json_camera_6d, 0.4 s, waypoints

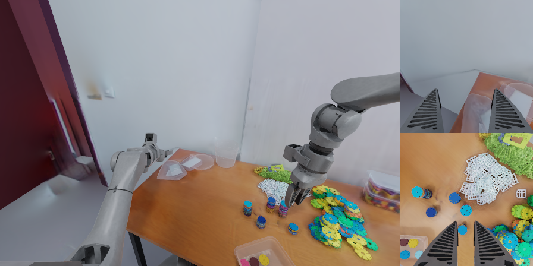R 341 254 589, -2 86 50, 95 -14 28, 36. L -215 102 875, -2 4 100, 100 0 2, 119. Base. Camera 584, 0 -90 -43
{"right": {"position": [0.341, 0.254, 0.589], "rotation": [-0.313, -0.483, 0.818, 0.950, -0.140, 0.280], "gripper": 0.036}, "left": {"position": [-0.215, 0.102, 0.875], "rotation": [-0.006, -0.999, 0.043, 1.000, -0.005, 0.018], "gripper": 0.119}, "base": [0.000, 0.000, 0.000]}

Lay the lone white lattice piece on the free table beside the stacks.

{"right": {"position": [0.456, 0.208, 0.683], "rotation": [-0.330, -0.535, 0.777, 0.943, -0.147, 0.300], "gripper": 0.043}, "left": {"position": [-0.215, 0.102, 0.875], "rotation": [-0.006, -0.999, 0.043, 1.000, -0.005, 0.018], "gripper": 0.119}, "base": [0.000, 0.000, 0.000]}
